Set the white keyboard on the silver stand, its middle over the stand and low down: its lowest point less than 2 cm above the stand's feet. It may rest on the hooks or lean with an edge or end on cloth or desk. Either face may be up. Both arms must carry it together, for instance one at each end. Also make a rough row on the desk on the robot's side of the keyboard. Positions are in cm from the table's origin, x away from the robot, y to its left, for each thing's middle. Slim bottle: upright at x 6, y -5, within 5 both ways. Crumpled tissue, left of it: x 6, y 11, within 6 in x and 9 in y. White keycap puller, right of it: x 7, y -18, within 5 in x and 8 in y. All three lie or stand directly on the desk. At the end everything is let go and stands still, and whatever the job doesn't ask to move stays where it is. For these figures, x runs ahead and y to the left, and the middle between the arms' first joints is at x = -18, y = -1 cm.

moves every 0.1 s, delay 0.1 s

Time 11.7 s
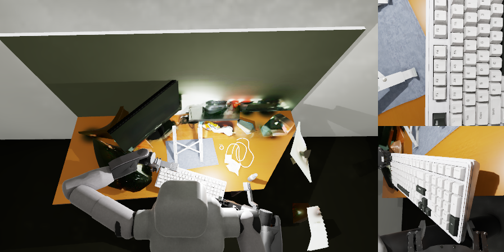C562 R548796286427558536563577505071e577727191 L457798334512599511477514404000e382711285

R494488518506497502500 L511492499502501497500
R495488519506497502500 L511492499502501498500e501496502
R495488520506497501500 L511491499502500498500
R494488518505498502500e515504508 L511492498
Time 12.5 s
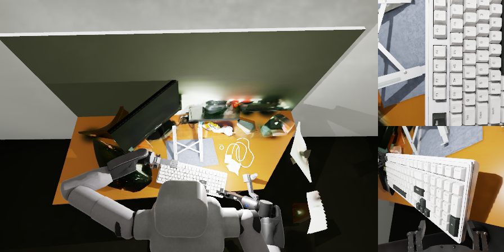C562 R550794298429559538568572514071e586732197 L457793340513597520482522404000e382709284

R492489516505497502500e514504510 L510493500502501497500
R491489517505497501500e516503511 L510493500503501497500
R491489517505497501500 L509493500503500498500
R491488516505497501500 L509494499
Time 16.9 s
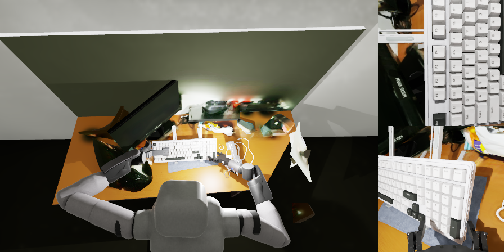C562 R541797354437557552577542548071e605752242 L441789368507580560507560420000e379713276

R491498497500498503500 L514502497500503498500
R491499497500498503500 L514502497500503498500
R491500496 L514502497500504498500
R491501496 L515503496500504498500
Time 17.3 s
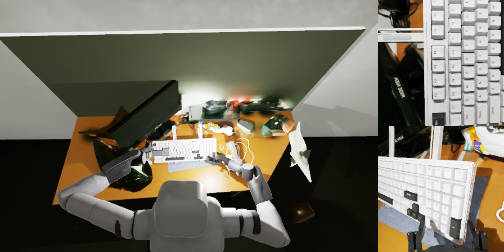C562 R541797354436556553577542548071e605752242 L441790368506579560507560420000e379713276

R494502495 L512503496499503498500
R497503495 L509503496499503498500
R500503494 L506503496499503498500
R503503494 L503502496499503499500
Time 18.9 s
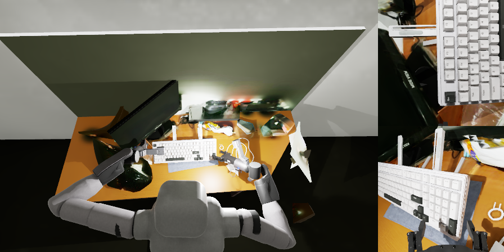C562 R547788353434555551575544549071e609748241 L436781367510580560506559420000e376708269

hold
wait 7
L499498499e499499497
L495493496500502498500e497495489
L489487492500504497500e494490478
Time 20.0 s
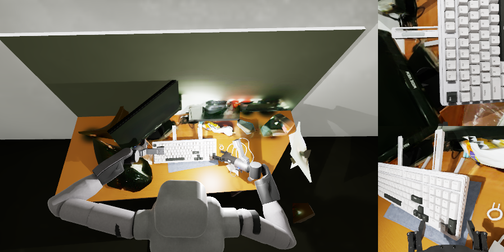C562 R547788353434555551575544549071e609747241 L437780366511579560505560420000e376707268

L483480488500505497500e493486468
L481474484500507497500e494484461
L478470478501509498500e496483454
L477468474502509499500e499483450
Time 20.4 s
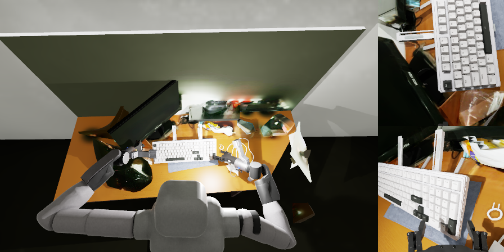C562 R547788353434555551575544549071e609747241 L432772360521579557499559419000e374702255

L477469470501510501500e503483449
L478473467501510502500e506485452
L480477467501508503500e509487455
L483481470501507503500e510490462
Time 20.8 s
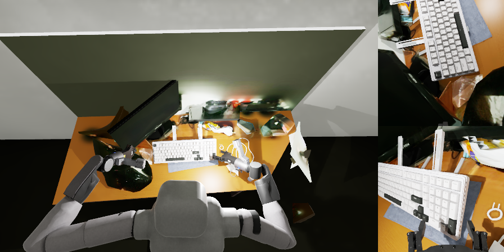C562 R547788353434555551575544549071e609747241 L424760347529579555485560421000e376696236

L487486477500506503500e509493471
L491492486500503502500e506496483
L497496495e503498492
L500499498
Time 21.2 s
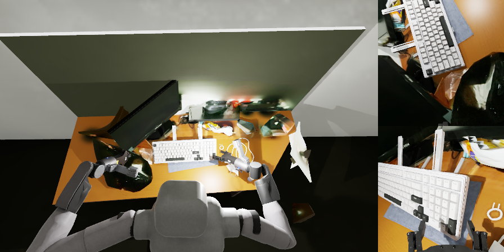C562 R547788353434555551575544549071e609747241 L420756339529580553478559423000e379693226

hold
hold
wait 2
R502500501501501499500e501498499
R509499503501503497500e506492499
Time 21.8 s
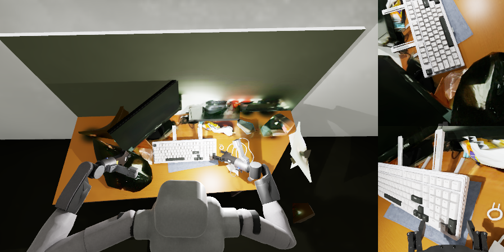C562 R547788353434555551575544549071e609747241 L420756339529580553478559423000e379693226

R518497505501505495500e513483499
R526494508502506493500e520473501
R532493510502508492500e524465503
R534491512501509491500e526458507
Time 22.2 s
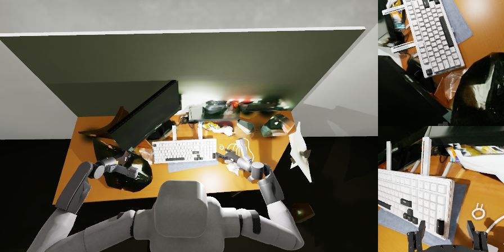C562 R555785357443558559582537543071e615739241 L420756339530580553478559423000e379693226

R532491512500510490500e525452512
R528490513499510489500e524448519
R522493512498510489500e520446526
R516495511497510489500e515446532
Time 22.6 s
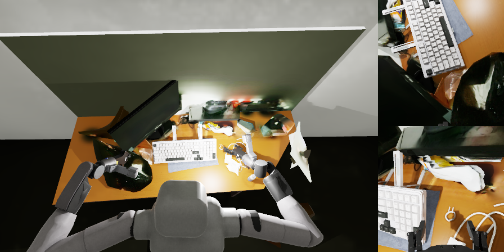C562 R568781363461564567592526529071e624720247 L420756339530580553478559423000e379693226

R508501506494510490500e509449538
R502507502493510491500e503454542
R498511497492509491500e498460545
R494518489490508491500e493467546
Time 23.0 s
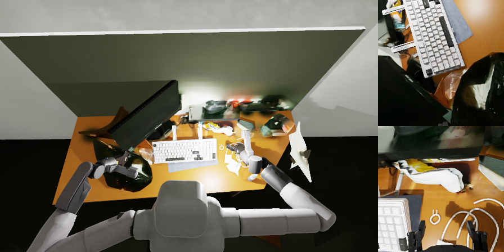C562 R572781366482572567598515510071e627701262 L420756339530580553478559423000e379693226

R493519486490508491500e490474543
R491518483490507492500e488481539
R491517482491505494500e488487533
R493513486493503495500e490491524
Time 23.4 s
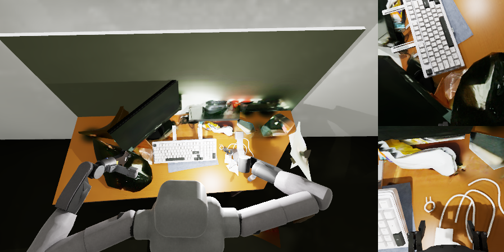C562 R570788360499582557600504496071e624691278 L420756339530580553478559423000e379693226

R497508491496501497500e494495515
R498503497e497498506
hold
hold
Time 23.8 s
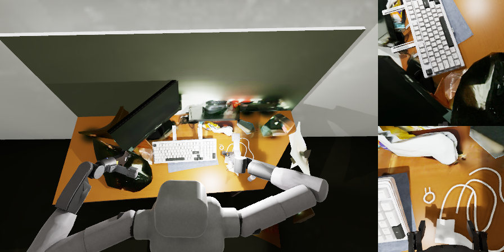C562 R569791357503585553600500494071e621689284 L420756339530580553478559423000e379693226

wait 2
R502511501e496500509
R503535501500501499500e488504527
R503555497e481511540
R499551493498499499500e483513534
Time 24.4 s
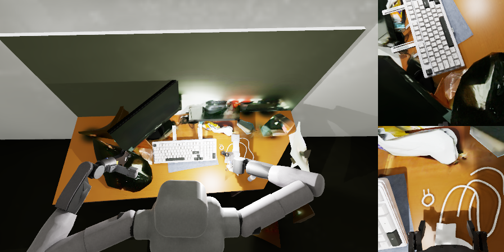C562 R569798359503584554600501493071e618689289 L420756339530580553478559423000e379693226

R500527493e491508516
R502509497
R501501500
hold
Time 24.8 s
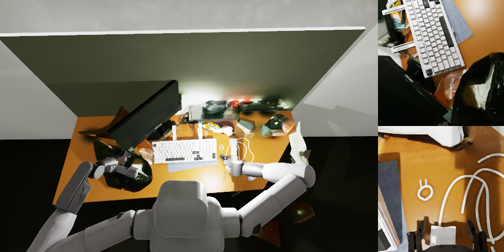C562 R569808357503585553600500494071e614692296 L420756339530580553478559423000e379693226

hold
hold
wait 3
R501501500500500500493 L500500500500500500540
R501501500500500500493 L500500500500500500540
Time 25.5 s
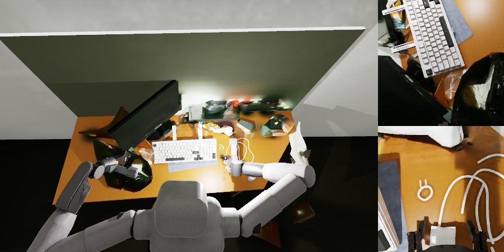C562 R569808357503585553600500494070e614692296 L420756339530580553478559423004e379693226

R501500500500500500486 L500500500500500500540
R501500501500500500486 L500500500500500500540
R500500501500500500486 L500500500500500500530
R501500501500500500486 L500500500500500500517
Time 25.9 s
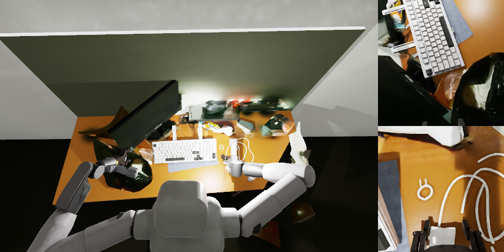C562 R569808357503585553600500494053e614692296 L420756339530580553478559423060e379693226

R501500501500500500486 L500500500500500500505
R501500501500500500486
R501500500500500500486
R501500500500500500486
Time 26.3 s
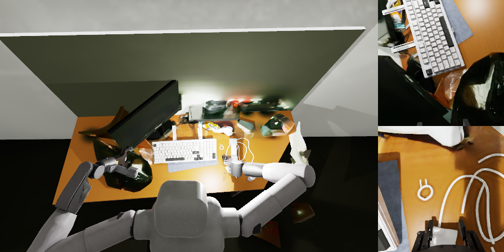C562 R569808357503585553600500494041e614692296 L420756339530580553478559423070e379693226

R501500500500500500486
R501500500500500500486
R501500500500500500493
R501500500500500500493
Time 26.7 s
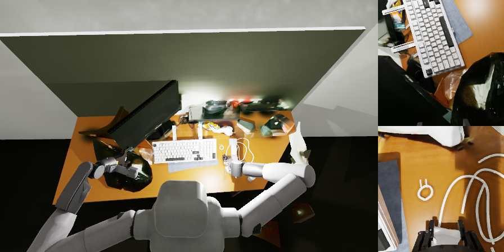C562 R569808357503585553600500495039e614692296 L420756339530580553478559423070e379693226

R500494500500500500493
R500488500
R499484501e510502483
R499483501e512505481
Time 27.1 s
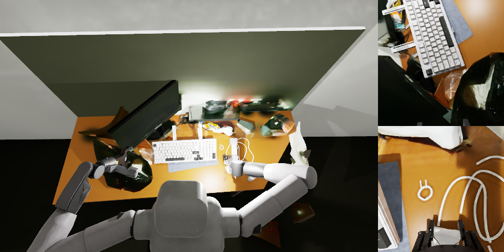C562 R569805357503585553600500495039e616691294 L420756339530580553478559423070e379693226

R498484501
R498485501
R498485502
R499490501
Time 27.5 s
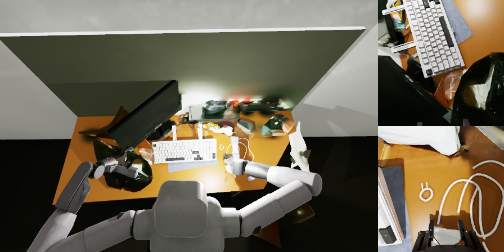C562 R569800357503585553600500495039e619692288 L420756339530580553478559423070e379693226

R499491501e505505491
R499491500e505506490
R498491500
R498492500
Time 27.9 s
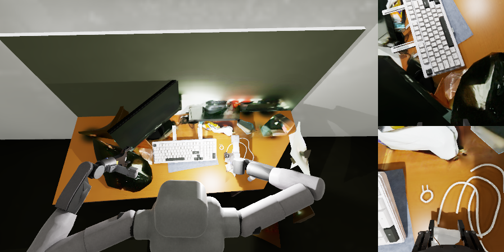C562 R569796357503585553600500495039e621693285 L420756339530580553478559423070e379693226

R498491501
R498491501
R498492501
R498493501
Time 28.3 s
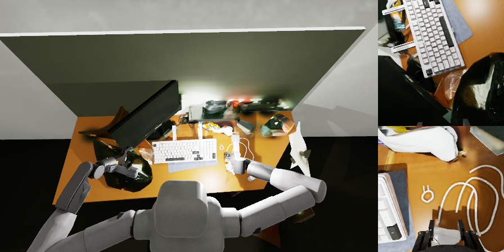C562 R569794357503585553600500495039e622693283 L420756339530580553478559423070e379693226

R498494501
R499494501e503505494
R499494501e503505494
R498496500
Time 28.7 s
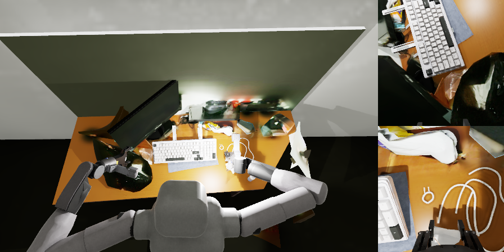C562 R569792357503585553600500495039e622693281 L420756339530580553478559423070e379693226

R498497499
R498496499
R499495500 Le500505500
R498495501 Le500506500
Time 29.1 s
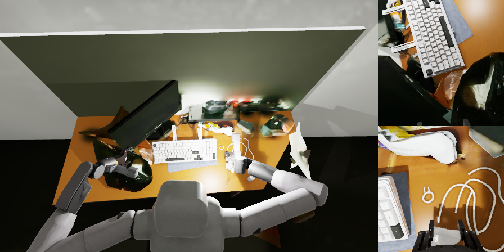C562 R569791357503585553600500495039e623694280 L420756338530580553478559423070e379693226

R498496501
R498496500
R499495500
R499495500
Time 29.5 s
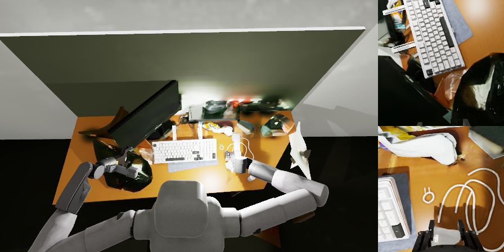C562 R569789357503585553600500495039e623694280 L420755339530579553478560423070e379694225

R498495501
R498496501
R498497501
R499498500
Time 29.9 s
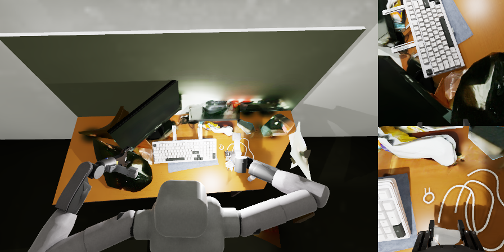C562 R569788357503585553600500495039e623693279 L420756339530580553478560423070e379695225

hold
hold
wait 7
R502502498499501501490e501500498
R507506490498502503490e504503487
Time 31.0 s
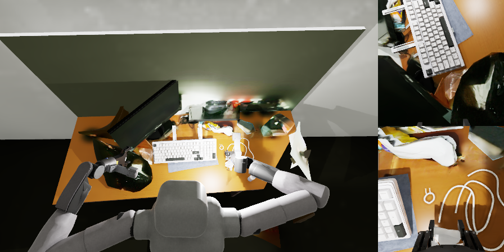C562 R569788357503585553600500494039e624694277 L420756339530580553478559423070e379695225

R512512480496503506490e508508472
R509517470494504511490e510516459
R495520464494505517490e508525452
R474521461494504523490e504536450
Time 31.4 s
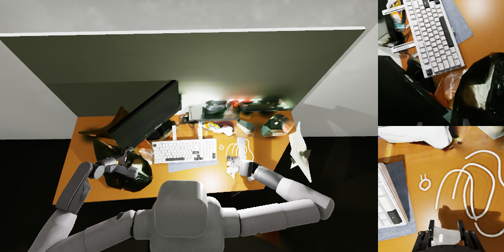C562 R571793348494588547599512490039e626699267 L420756339530580553478559423070e379695225

R450520459493501529490e498545453
R425509465495498533490e491555460
R408493474498496534490e485559470
R402481478499493533490e481556481
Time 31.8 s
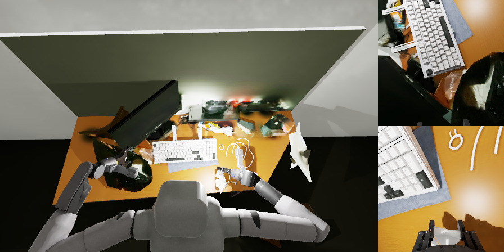C562 R549799331458583537586549488039e626716249 L420756339530580553478559423070e379695225

R409472483500492530490e480549491
R428471488501493524490e483538497
R456479492502495515490e488523499
R482491497501498506490e495510500
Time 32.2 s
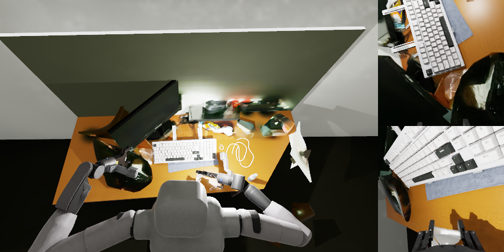C562 R517790323427561531563578495039e620734245 L420756339530580553478559423070e379695225

R496499499
hold
hold
hold
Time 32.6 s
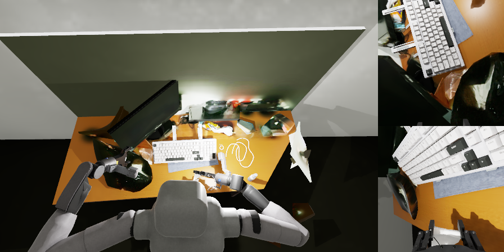C562 R514788323425559530560580496039e618736245 L420756339530580553478559423070e379695225

R498502499500499499490e499502501
R493504498502497499490e496508502
R485507496504494499490e492515504
R476512494504491498490e487522509
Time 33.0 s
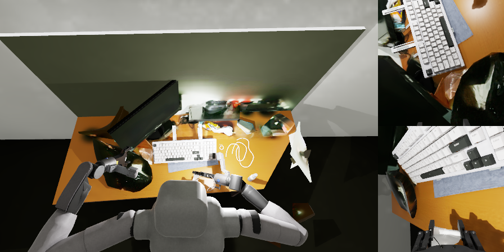C562 R512790322425559529561579500039e617738246 L420756339530580553478559423070e379695225

R467513492506488497490e483528514
R458512491509485496490e479531520
R450511489511482495490e474533526
R445510487513479494490e470532533
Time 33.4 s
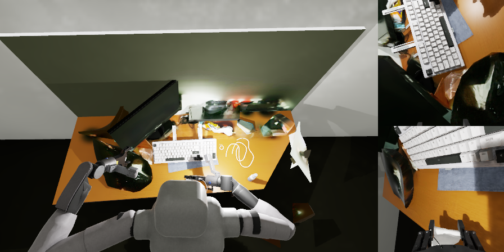C562 R498795317423561521564574520039e610749252 L420756339530580553478559423070e379695225

R442508486516476493490e467529540
R442506485519474491490e465524545
R445504486522474490490e463519548
R450503488524474489490e463512549
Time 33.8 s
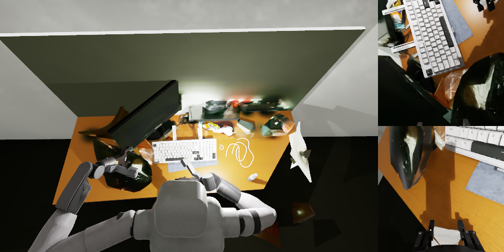C562 R476800310426567510559556558039e596759266 L420756339530580553478559423070e379695225

R457502490525476488490e464506549
R464501495525478488490e466500546
R471501497523481489490e470496540
R479501501521485491490e475494533
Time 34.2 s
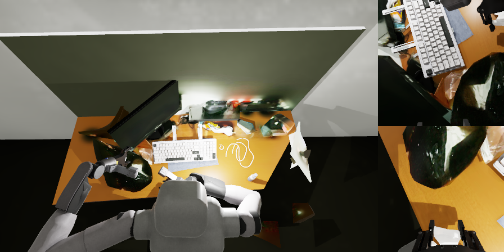C562 R461801306434574512541521589039e583762283 L420756339530580553478559423070e379695225

R486500501516488493490e482494524
R492501502509493495490e489496515
R496500502504498498490e495498506
R500501502
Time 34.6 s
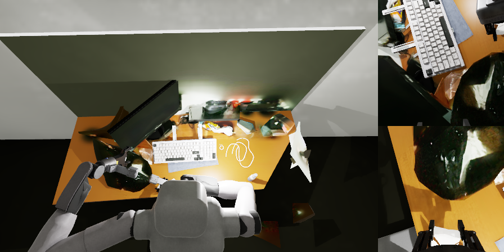C562 R455801306438576518529501596039e576760292 L420756339530580553478559423070e379695225

hold
hold
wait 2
R501505500e501499501
R501513500e502499501
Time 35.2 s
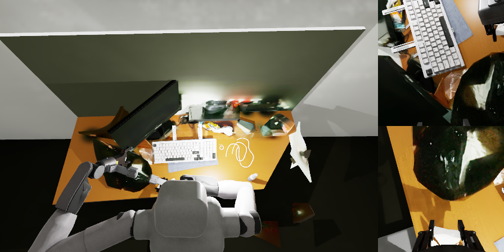C562 R455801306438576519529500596039e575760292 L420756339530580553478559423070e379695225

R501517501e502499500
R502511501e501499500
R501504500
hold
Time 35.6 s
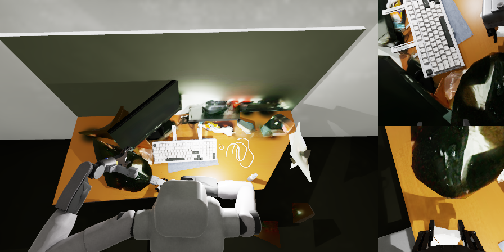C562 R455805306438576519529500596039e576760292 L420756339530580553478559423070e379695225

hold
hold
hold
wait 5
R500500500500499500520
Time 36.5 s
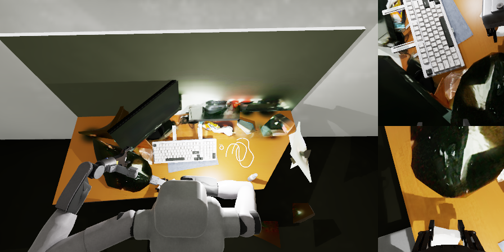C562 R455805306438577519529500596039e576759292 L420756339530580553478559423070e379695225

R500500500500499500520
R501499501500500500515
R501500501
hold
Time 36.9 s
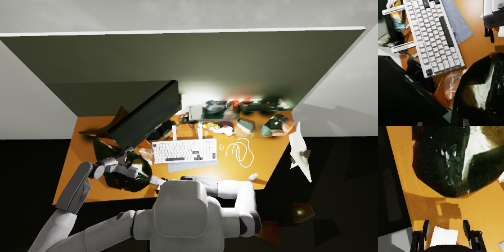C562 R455806306438577518528500596058e576759293 L420756339530580553478559423070e379695225

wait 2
R504495500
R507489499
R507486498
R507486498
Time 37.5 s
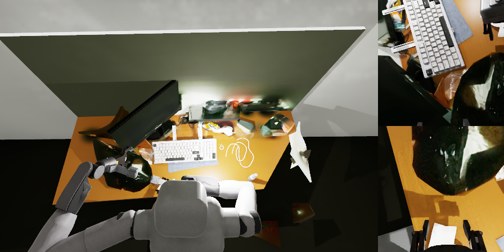C562 R457803306439577518528500596058e577759293 L420756339530580553478559423070e379695225

R507487498e508491509
R508486498e508489511
R508486500
R507487498
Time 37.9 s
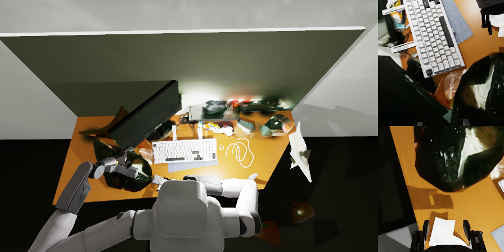C562 R460798305438577518529501596058e580757294 L420756339530580553478559423070e379695225

R504491499
R501496500e502495506
Re501495506
hold
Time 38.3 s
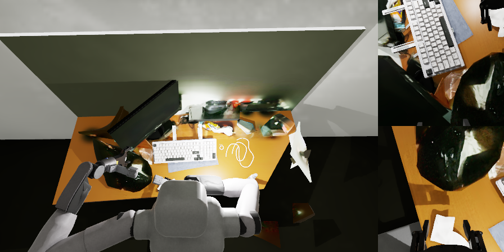C562 R461796304438577518529501596058e581755295 L420756339530580553478559423070e379695225

hold
hold
R503501502e503499500
R510503507500500499500e509495500
R521506516499501498500e518490500
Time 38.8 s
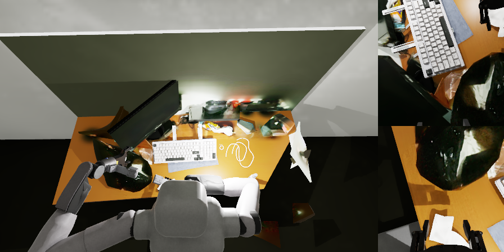C562 R462796305438577518528500596058e582755296 L420756339530580553478559423070e379695225

R531507525499502497500e526485499
R542507533500503496500e533479497
R551505537500503496500e538474494
R560502540500503495500e542468490
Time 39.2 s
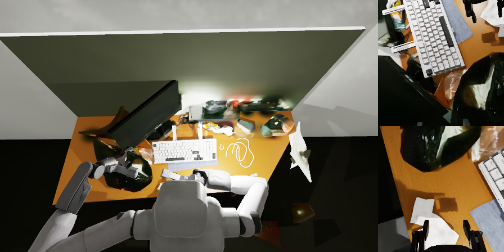C562 R475799314442580517530502595058e593747295 L420756339530580553478559423070e379695225

R567498541500504495500e543464487
R572492540500504494500e542460482
R577487536500504494500e540458477
R578481532501504494500e536457472
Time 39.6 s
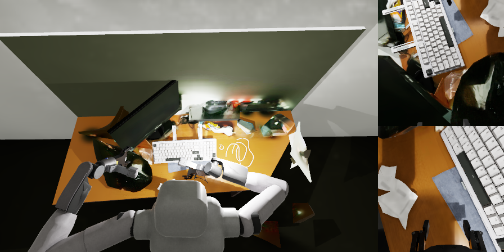C562 R501798328448584517533502594058e610733289 L420756339530580553478559423070e379695225

R578477526501504493500e531458469
R574473520500504493500e526460468
R569471514500504494500e520462467
R562472509500504495500e516466467
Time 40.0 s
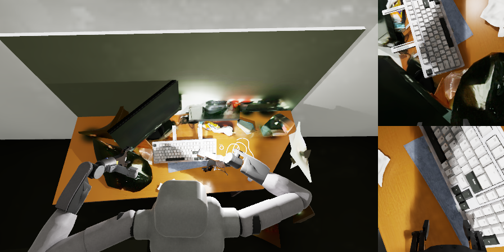C562 R531789337456588517537500593058e622717278 L420756339530580553478559423070e379695225

R554474504500504495500e511472469
R544477501500503495500e507478474
R532482500500502496500e504484480
R518489500e502490488
